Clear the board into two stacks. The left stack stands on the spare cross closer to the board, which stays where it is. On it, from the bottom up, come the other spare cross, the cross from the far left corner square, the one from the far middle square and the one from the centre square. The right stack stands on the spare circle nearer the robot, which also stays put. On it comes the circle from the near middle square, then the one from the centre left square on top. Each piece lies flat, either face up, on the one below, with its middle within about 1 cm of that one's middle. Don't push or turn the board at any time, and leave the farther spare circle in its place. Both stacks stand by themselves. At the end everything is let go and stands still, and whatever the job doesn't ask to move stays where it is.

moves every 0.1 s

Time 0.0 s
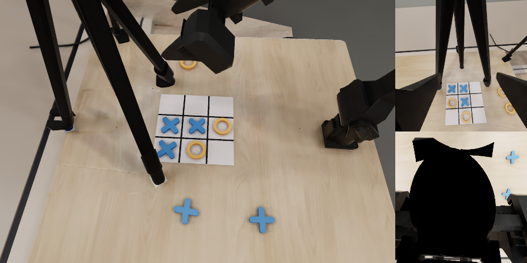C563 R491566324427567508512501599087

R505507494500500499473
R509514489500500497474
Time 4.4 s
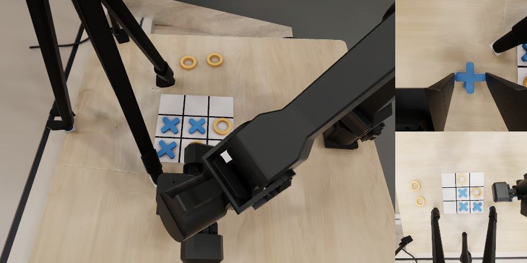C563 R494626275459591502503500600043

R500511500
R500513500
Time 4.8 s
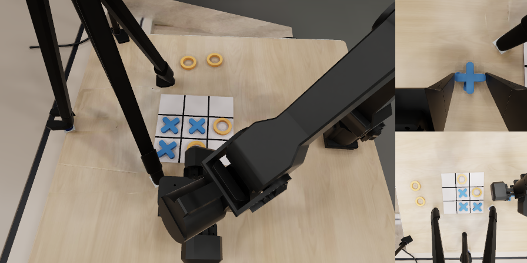C563 R494630275459591502503500600043

R500503500500500501516
R502494501500500500516
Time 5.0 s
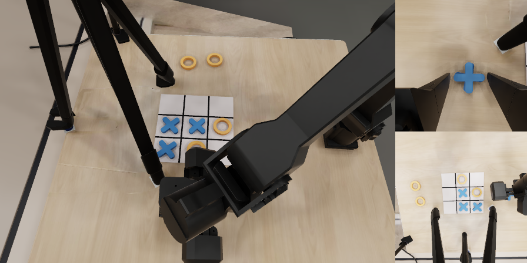C563 R495630275458591501503500600059

R503484502
R504483521500501505486
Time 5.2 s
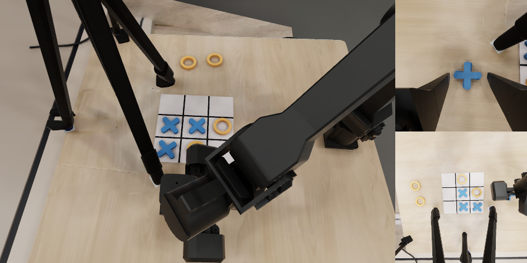C563 R496627276457590501503500600054

R504487539500502509488
R497497553501503512500
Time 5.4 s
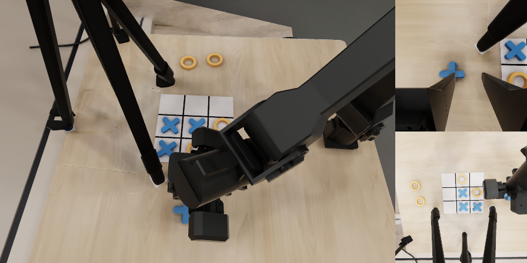C563 R496625285451587502505500600045

R489502556501503514505
R481506552501502513500
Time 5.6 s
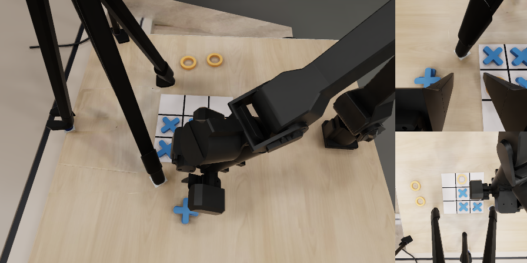C563 R493625296443582504507499600046

R477505545501502512500
R479504529501501508500
